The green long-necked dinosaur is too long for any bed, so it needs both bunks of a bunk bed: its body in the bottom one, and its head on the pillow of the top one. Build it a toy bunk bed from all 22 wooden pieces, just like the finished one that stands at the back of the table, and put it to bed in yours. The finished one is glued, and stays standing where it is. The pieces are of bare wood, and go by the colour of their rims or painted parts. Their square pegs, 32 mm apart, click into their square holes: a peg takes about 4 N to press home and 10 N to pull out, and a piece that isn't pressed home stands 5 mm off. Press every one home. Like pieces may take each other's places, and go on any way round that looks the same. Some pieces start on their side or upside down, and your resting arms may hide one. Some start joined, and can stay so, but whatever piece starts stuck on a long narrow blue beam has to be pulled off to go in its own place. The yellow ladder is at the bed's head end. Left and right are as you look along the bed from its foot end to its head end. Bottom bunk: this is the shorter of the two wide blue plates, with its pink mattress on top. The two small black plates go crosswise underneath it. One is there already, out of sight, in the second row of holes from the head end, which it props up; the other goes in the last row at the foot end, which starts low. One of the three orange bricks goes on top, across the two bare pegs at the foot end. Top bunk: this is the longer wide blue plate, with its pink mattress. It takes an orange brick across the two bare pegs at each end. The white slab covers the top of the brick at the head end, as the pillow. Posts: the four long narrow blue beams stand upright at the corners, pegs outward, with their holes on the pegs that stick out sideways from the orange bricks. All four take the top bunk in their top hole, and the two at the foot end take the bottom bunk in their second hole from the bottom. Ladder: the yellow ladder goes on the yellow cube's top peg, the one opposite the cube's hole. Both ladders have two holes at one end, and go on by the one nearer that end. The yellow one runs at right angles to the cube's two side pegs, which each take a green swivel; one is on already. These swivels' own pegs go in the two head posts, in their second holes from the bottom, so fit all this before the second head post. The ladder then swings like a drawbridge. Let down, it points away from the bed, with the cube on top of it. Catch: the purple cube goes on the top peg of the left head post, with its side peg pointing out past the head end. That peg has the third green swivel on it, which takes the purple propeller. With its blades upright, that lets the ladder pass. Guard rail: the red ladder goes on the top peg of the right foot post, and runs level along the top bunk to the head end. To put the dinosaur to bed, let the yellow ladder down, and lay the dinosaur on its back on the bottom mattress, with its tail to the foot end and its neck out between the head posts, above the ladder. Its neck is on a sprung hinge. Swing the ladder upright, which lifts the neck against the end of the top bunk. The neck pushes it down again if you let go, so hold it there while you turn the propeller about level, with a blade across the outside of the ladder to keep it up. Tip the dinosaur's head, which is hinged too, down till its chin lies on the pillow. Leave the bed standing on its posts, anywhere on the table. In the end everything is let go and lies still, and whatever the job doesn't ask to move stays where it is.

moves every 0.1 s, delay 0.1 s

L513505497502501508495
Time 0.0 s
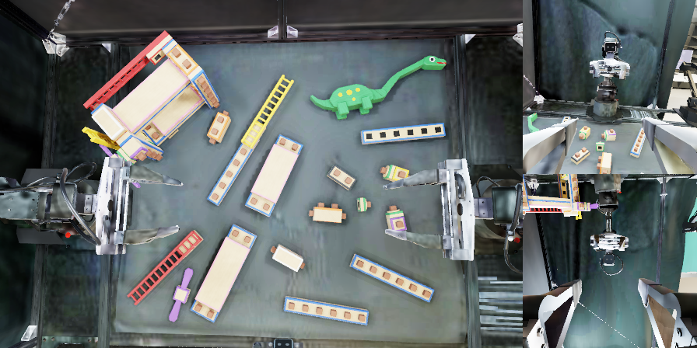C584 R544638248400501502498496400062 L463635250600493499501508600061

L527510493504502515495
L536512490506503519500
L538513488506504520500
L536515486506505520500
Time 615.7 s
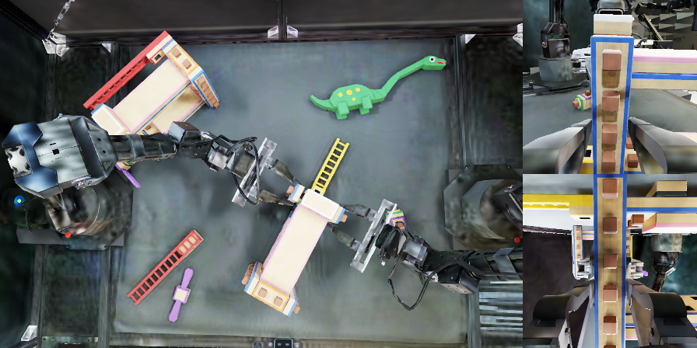C584 R527686247414517548451499413031 L511686256588503453547502588031

R500504499 L502499498499500496490
R500504499 L502500498
R500504499 L501500498
R500503499 L501500498
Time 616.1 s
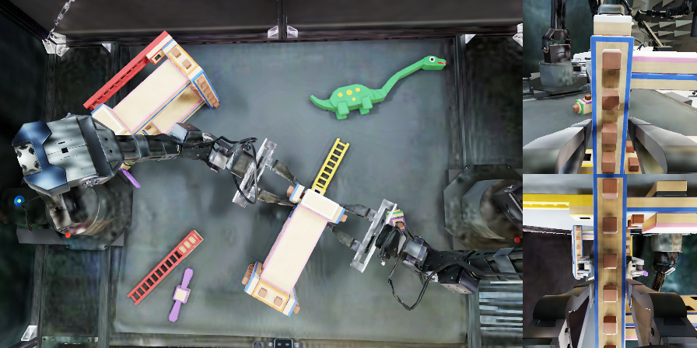C584 R527686247414517548451499413031 L511686256588500453547501588031

R500503499 L501500498
R500504499 L501500498
R500504499 L501500498
R500503499 L501500498
R500503499 L502503496502500502490
R500504499 L502505494503500504490
R500504499 L502506493503500504490
R500503499 L502506491503500504490
R500503499 L503507489503500504490
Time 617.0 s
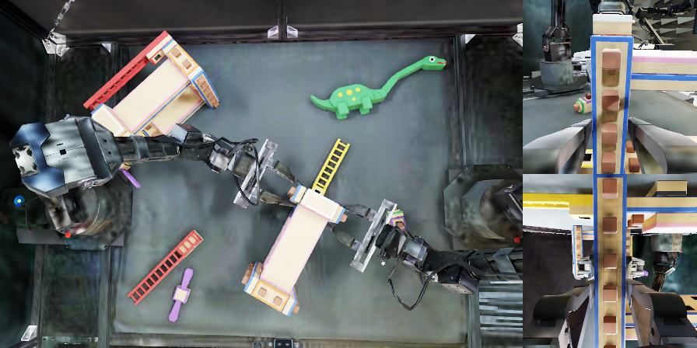C584 R527686247414517548451499413031 L512686256589502453547501589031

R500504499 L502508489503501504490
R500504499 L502508488501500502490
R499504499 L502508487500499499490
R499503499 L502508488500500500490
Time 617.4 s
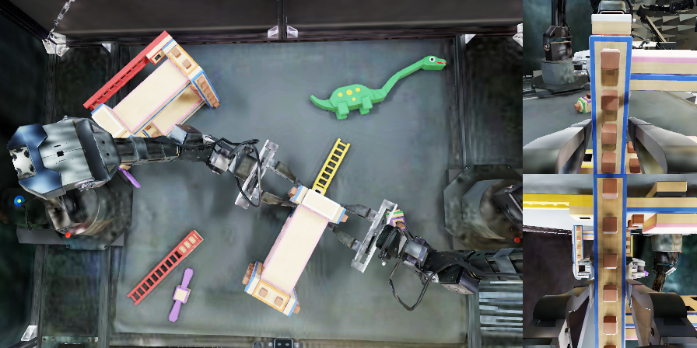C584 R527686247414517548451499413031 L512686256589502455545500589031

R499503499 L501508488501502503490
R499503499 L501508489501503504490
R499503499 L501508489501503504490
R499503499 L501507488501503503490
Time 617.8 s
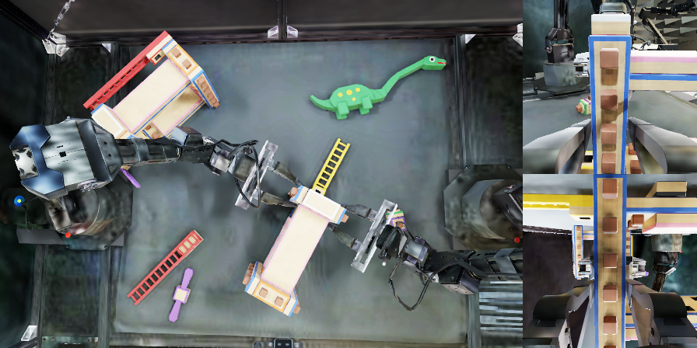C584 R527686247414517548451499413031 L512686256589501455545500589031

R499503499 L501507489502502503490
R499503499 L501507489502502503490
R499503499 L501508488501503503490
R499503499 L500508488501503503490
R499503499 L500508488501502503490
R499503499 L499507491501502503490
R499503499 L498506494501503503490
R499503499 L497506497501502503490
R499503499 L495505498501502503490
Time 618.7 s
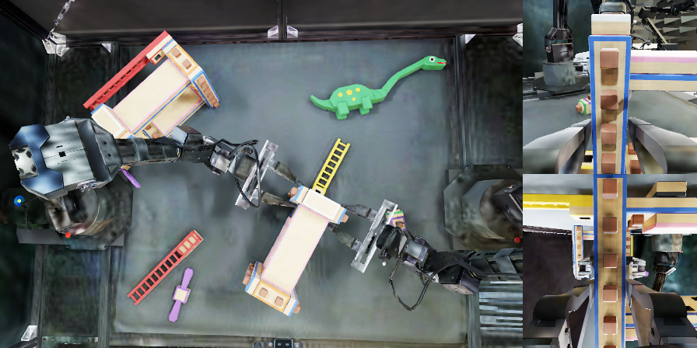C584 R527686247414517548451499413031 L512686256589501455545500589031

R499503499 L495505499501502503490
R499503499 L494504501501502503490
R499503499 L494503503501502502490
R499503499 L494503503
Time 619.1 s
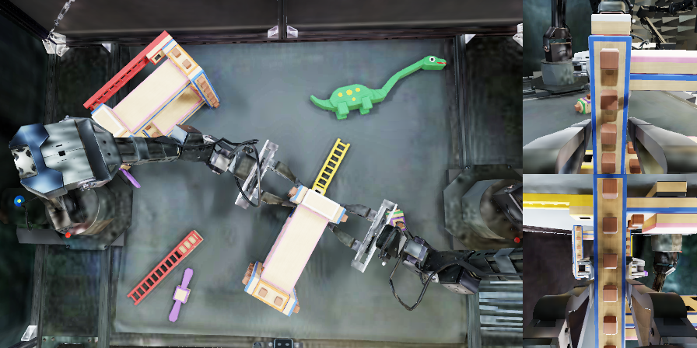C584 R527686247414517548451499413031 L512686256589502454546500589031

R499503499 L494503502
R500504499 L495502503
R500503499 L495502502
R500503499 L495502502
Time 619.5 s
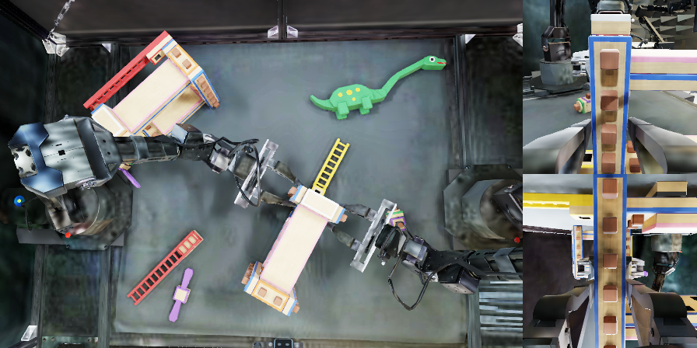C584 R527686247414517548451500413031 L512686256588502453547500588031

R500503499 L495503502
R500503498 L495503502
R500503498 L496503502
R501504499 L496502502
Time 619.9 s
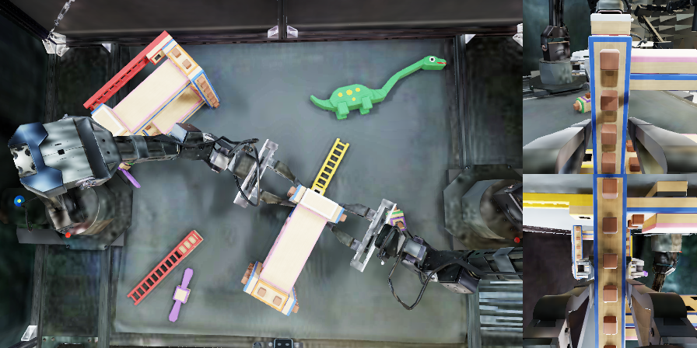C584 R526686248414517548452500413031 L512686256588503453547500588031

R501503499 L496503502
R501504499500500499524 L498504501
R501504499500500499524 L500506500
R508501493500500499520 L500506499
R515495487 L499506499
R521492482 L500506499
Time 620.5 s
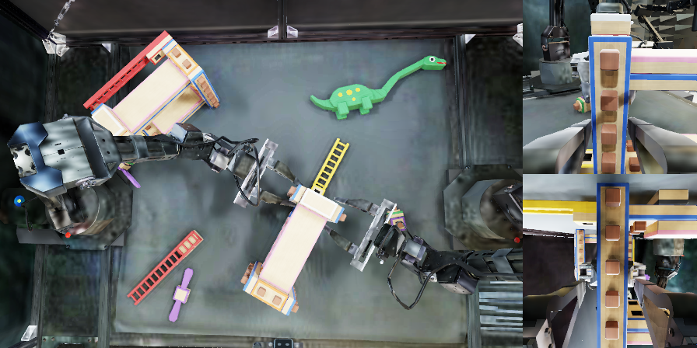C584 R529687246415519549450500413053 L512686256588502453547500588031

R525490483 L499506499
R524494477495496501500 L499506499
R522497471491494502500 L499506499
R512502465486491501500 L500505499
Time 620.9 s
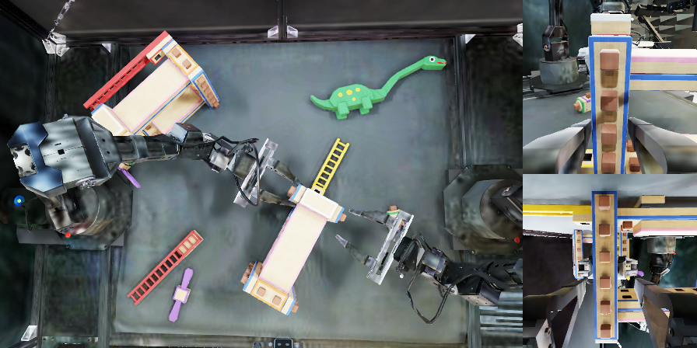C584 R536685239413521545453496412053 L512686256588502453547500588031

R503505462482489501500 L500505499
R497507461481488499500 L500505500
R494507459480487499500 L499504499
R494506456480487499500 L499505499
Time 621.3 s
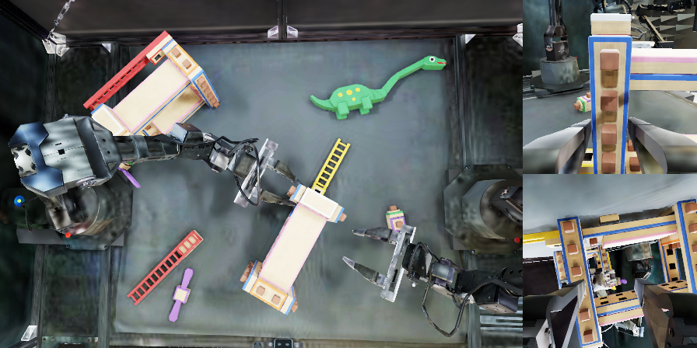C584 R537689227409531528464477410053 L512686256588503453547500588031

R494504455480487498500 L499504499
R497503454480487497500 L499504498
R498502453480487496500 L499503498
R501502452481487495500 L499503499
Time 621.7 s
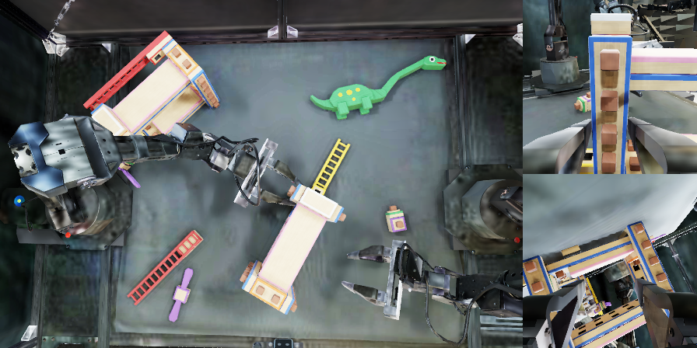C584 R537692215409539511472459413053 L512686256588503453547500588031

R503502451481487494500 L499503499
R507502451482487493500 L500503500
R509501452482487492500 L500503499
R512500452483487491500 L500503499
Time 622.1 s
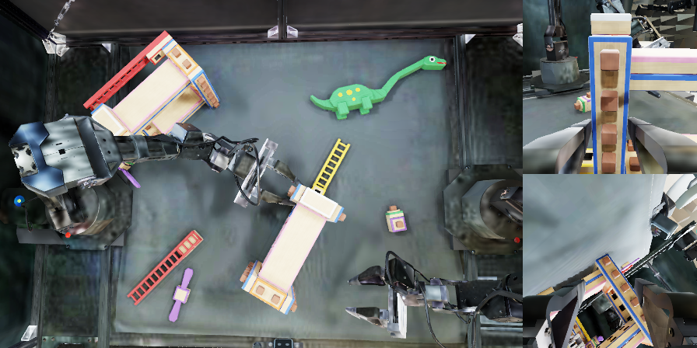C584 R539695199414550487478440423053 L512686256588502453547500588031

R514500452484487489500 L499503499
R518500454485488488500 L499503499
R521500456486488487500 L500502499
R524499458487488485500 L500502499
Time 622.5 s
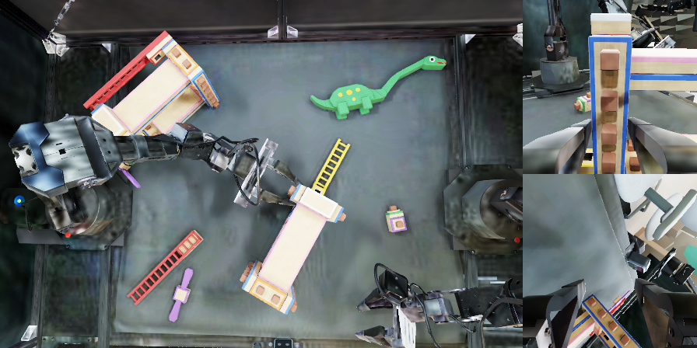C584 R546698186426559467474430433053 L512686256588502453547500588031

R526499461489489484500 L499503499
R529500465491490483500 L499503499
R531500467492491483500 L499503499
R533501473495492481500 L500502499
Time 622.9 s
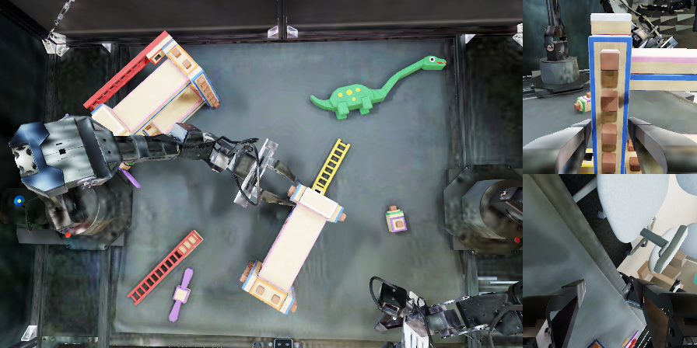C584 R556701176445570454463430439053 L512686256588502453547500588031

R534500478497492481500 L500502499
R534501485498493480500 L499503499
R522497489501497488500 L499503499
R519496491501498489500 L500502499
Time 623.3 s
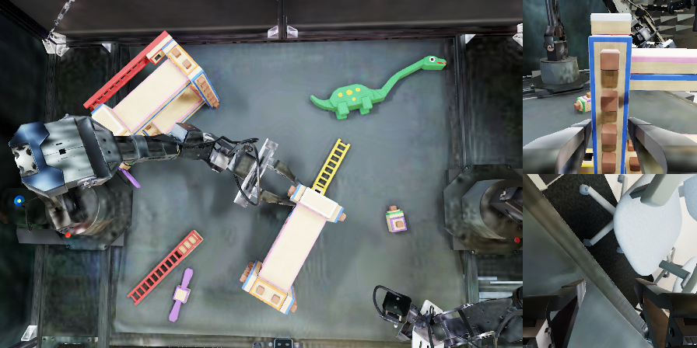C584 R567704172467580451450441437053 L512686256588502453547500588031

R513495494503498494500 L499503499
R518497500508497492500 L499503499
R522498504510498489500 L500502499
R522498511513501488500 L500502499
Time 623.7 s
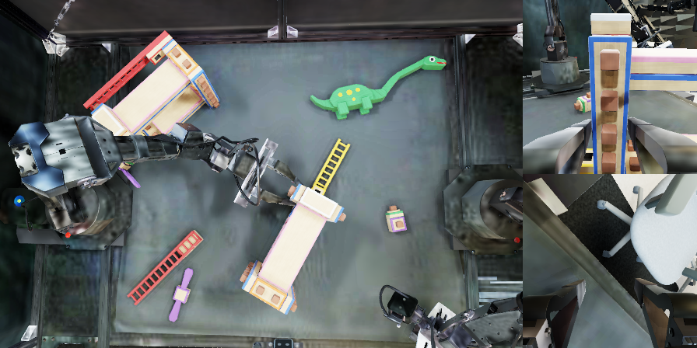C584 R573705174479588458439454435053 L512686256588502453547500588031

R520497515514503488500 L499503499
R515494520515505491500 L499503499
R511493523516507493500 L500502499
R506491526517509496500 L500502499
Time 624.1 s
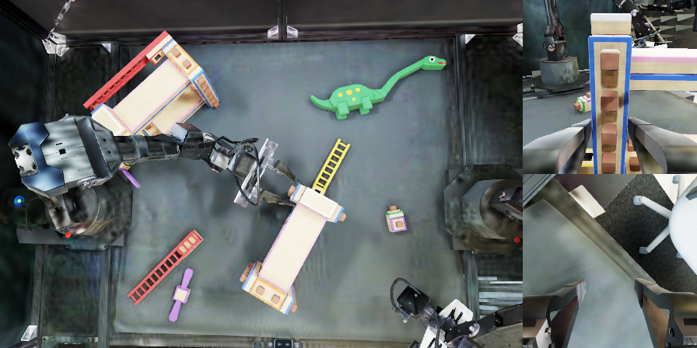C584 R579706181489596475429475434053 L512686256588502453547500588031

R503489527517510498500 L499503499
R499486528517510500500 L499503499
R496484528517511502500 L499503499
R494482527516512504500 L500502499
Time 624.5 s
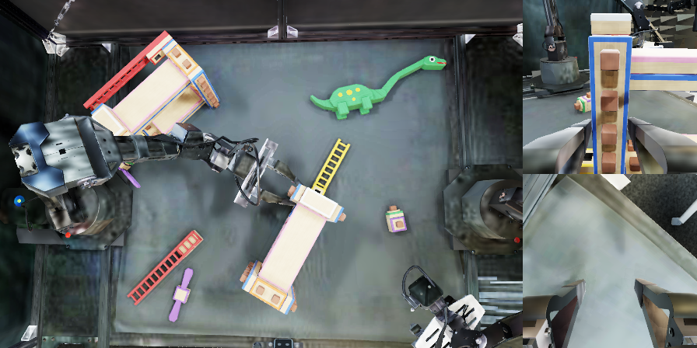C584 R580704192491600499419492442053 L512686256588502453547500588031

R492481527516512506500 L499503499
R490478527515512508500 L499503499
R489477526515512510500 L500502499
R488475525514513511500 L500502499
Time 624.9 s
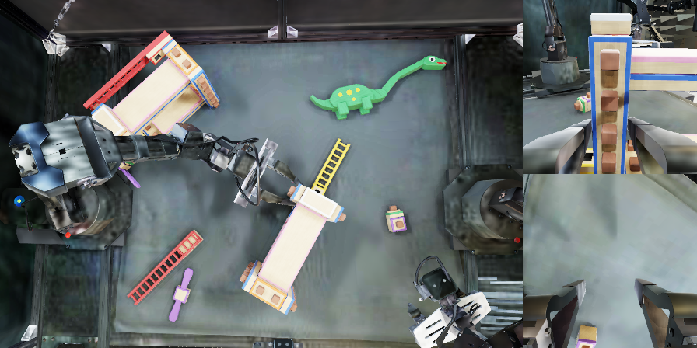C584 R577698204486596523409497458053 L512686256588502453547500588031

R488474524514513512500 L499503499
R488473523513513512500 L499503499
R488474522513512513500 L499503499
R488476521514511513500 L500502499
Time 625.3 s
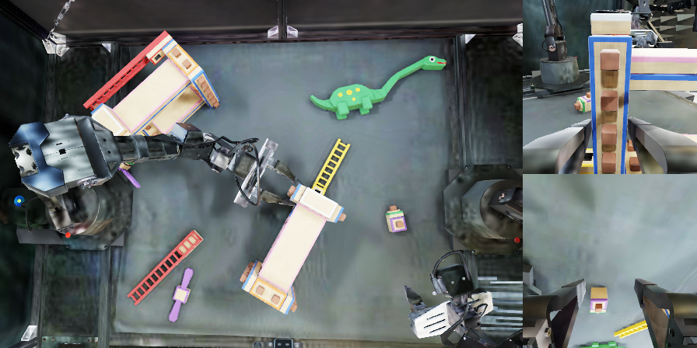C584 R573691213479588542404490473053 L512686256588502453547500588031

R489477520515511513500 L499503499
R490484518517510511500 L499503499
R491490517518509510500 L499503499
R495504513520506504500 L499503499
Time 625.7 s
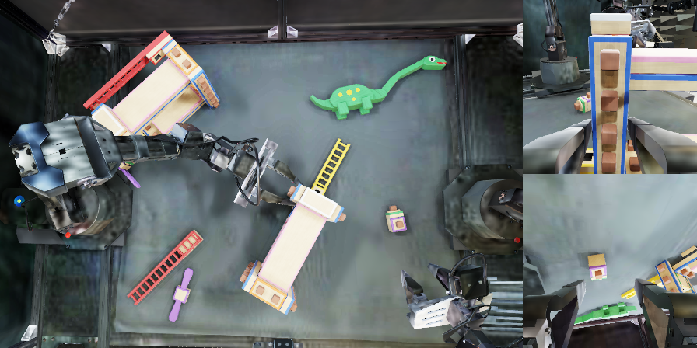C584 R570686221476575561403481485053 L512686256588502453547500588031

R497515510521503499500 L500502499
R501524508520500494500 L500502499
R502525507518499493500 L499503499
R503520505514499494500 L499503499
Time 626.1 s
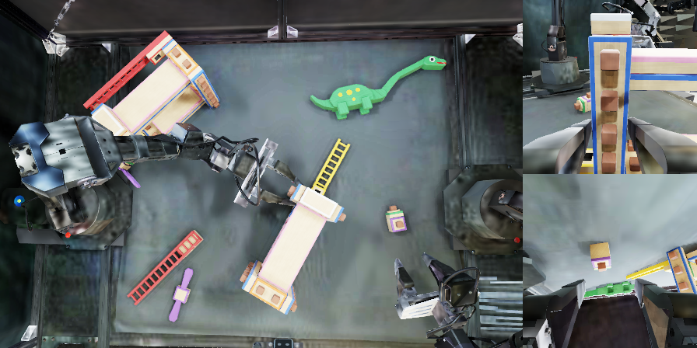C584 R570695225481560578402490484053 L512686256588502453547500588031

R501515506510499496500 L499503499
R500511507506499498500 L499503499
R499509508504499499500 L500502499
R500507509504499499500 L499503499
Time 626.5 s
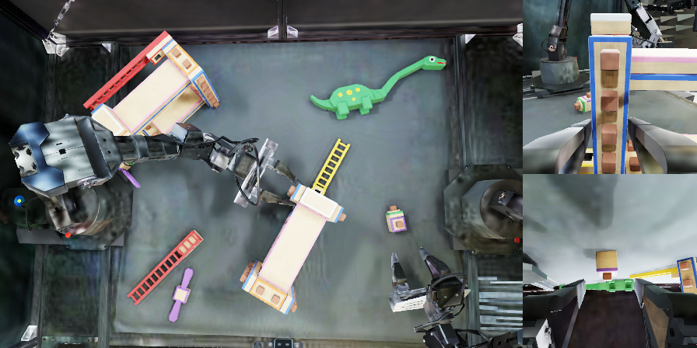C584 R571700227483554583402496483053 L512686256588502453547500588031

R500506509504500499500 L499503499
R500505509504500499500 L500502499
R500504509503500499500 L499503499
R500504509503500499500 L499503499
